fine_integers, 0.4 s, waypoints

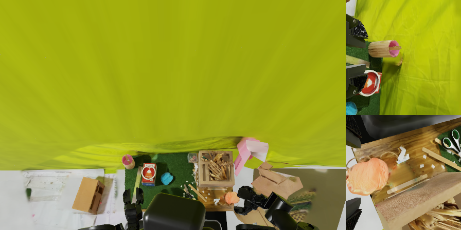R 230 -361 45, 16 42 -89, 93 -36 0, 82. L 262 211 192, 87 13 -47, 15 -99 0, 30. Camera 59 21 1600, 41 -1 -91, -1 -100 1
23007,-36064,4533,-23305,-15971,-5479,8186,26230,21133,19208,-26278,-1961,-15712,2975

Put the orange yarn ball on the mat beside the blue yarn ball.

24186,-34827,542,-23123,-14797,-6911,8240,26214,21124,19217,-26285,-1967,-15706,3014
